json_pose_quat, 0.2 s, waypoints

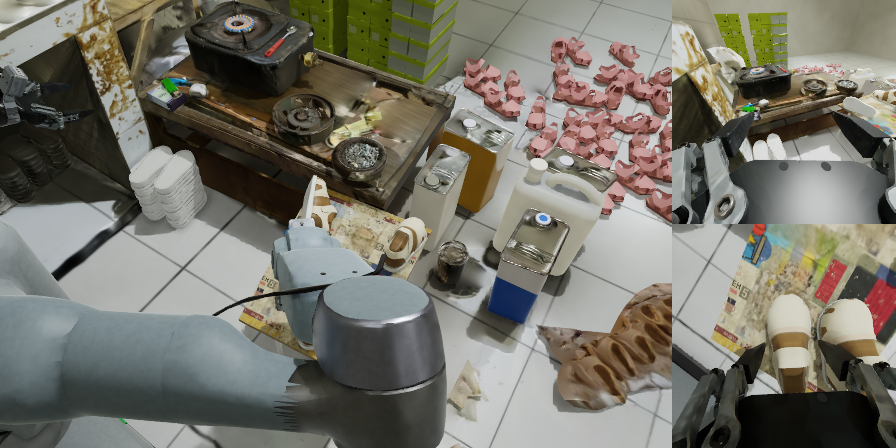R 385 -248 46, 20 18 -96, 66 -76 0, 75. L 418 335 276, 93 -24 -28, -26 -97 -2, 101. Camera 5 -572 927, 52 35 -78, 56 -83 0
{"right": {"position": [0.385, -0.248, 0.046], "rotation": [0.047, -0.928, -0.347, -0.127], "gripper": 0.075}, "left": {"position": [0.418, 0.335, 0.276], "rotation": [0.070, 0.794, -0.111, 0.594], "gripper": 0.101}}

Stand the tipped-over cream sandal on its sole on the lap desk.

{"right": {"position": [0.384, -0.248, 0.080], "rotation": [0.050, -0.928, -0.346, -0.127]}}
